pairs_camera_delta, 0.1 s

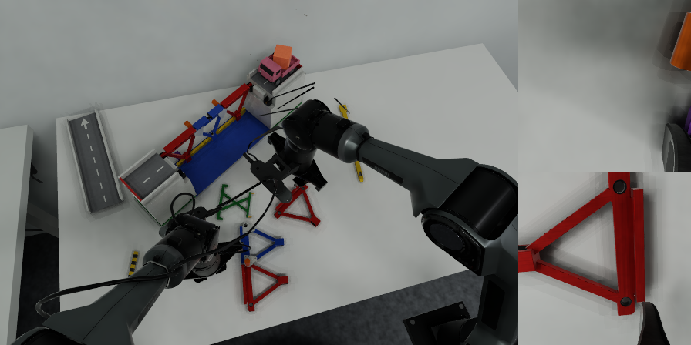R 69 7 743, -4 41 91, -67 -69 28, 36. L -101 196 713, -1 45 90, 90 -38 20, 13. Camera 740, 0 -43 -90

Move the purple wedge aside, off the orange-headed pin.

R: position x=-6 y=+5 z=+2 rotation rx=-1.0 ry=+0.0 rz=-4.8 grip=+1 | L: position x=+3 y=+0 z=+1 rotation rx=+0.1 ry=+0.4 rz=-0.2 grip=-13
